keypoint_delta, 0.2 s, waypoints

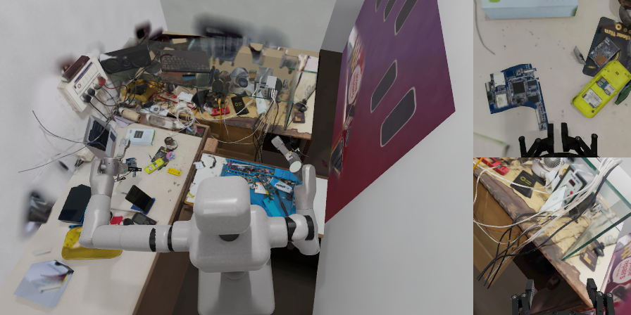R 240 1158 721, -14 44 89, 74 -54 39, 70. L -576 1260 615, 1 91 41, 100 1 -5, 10. Camera 1330, -1 88 48, 100 1 0

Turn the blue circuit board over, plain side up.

R500500500500500500500500500 L487515523512509476476511466
